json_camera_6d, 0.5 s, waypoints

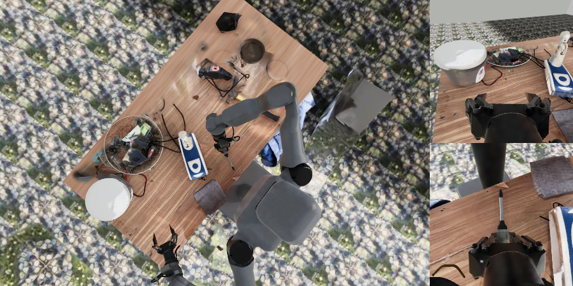R 60 53 1438, 19 47 86, -90 44 -4, 23. L -270 442 1244, -38 -65 65, 87 -48 3, 88. Camera 1487, 0 -10 -99
{"right": {"position": [0.060, 0.053, 1.438], "rotation": [0.401, 0.762, -0.508, -0.896, 0.442, -0.044], "gripper": 0.023}, "left": {"position": [-0.270, 0.442, 1.244], "rotation": [-0.300, -0.582, -0.755, 0.875, -0.484, 0.025], "gripper": 0.088}}

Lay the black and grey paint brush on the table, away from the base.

{"right": {"position": [0.149, -0.022, 1.448], "rotation": [0.101, 0.849, -0.519, -0.994, 0.112, -0.010], "gripper": 0.000}, "left": {"position": [-0.241, 0.327, 1.256], "rotation": [-0.294, -0.641, -0.709, 0.897, -0.441, 0.027], "gripper": 0.088}}
